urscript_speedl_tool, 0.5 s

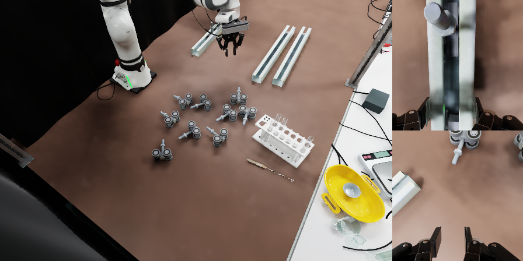R 126 741 1012, 5 97 -24, -98 0 -21, 34. L 148 843 1530, 0 100 1, -85 0 53, 57. Camera 870, -5 81 58, 100 7 0

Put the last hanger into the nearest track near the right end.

speedl(in_tool([0.218, -0.008, 0.158, -0.23, 0.56, 0.52]), a=5) # right
rq_move(147) # right
speedl(in_tool([0.000, 0.000, 0.000, 0.00, 0.00, 0.00]), a=5) # left
rq_move(161) # left
